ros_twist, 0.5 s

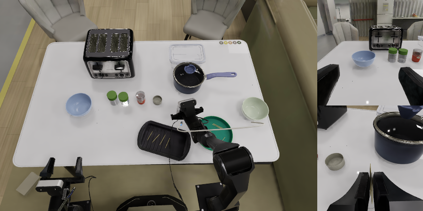R 451 -194 92, 86 19 -47, 22 -98 1, 3. L 186 296 185, 100 -1 -7, -1 -100 -5, 82. Camera 5 -46 975, 45 -3 -89, -6 -100 1

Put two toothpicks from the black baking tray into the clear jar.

right_twist: {linear: {x: -0.001, y: -0.002, z: -0.001}, angular: {x: -0.01, y: 0.00, z: -0.01}}
right_gripper: {position: 0.016}
left_twist: {linear: {x: 0.000, y: 0.000, z: 0.000}, angular: {x: 0.00, y: 0.00, z: 0.00}}
left_gripper: {position: 0.082}
